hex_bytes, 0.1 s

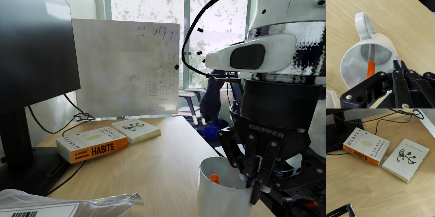R 132 175 201, -5 100 4, 68 6 -73, 6. Camera 309, 0 24 97, 100 0 0

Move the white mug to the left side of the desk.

7FF801822800800800FF6
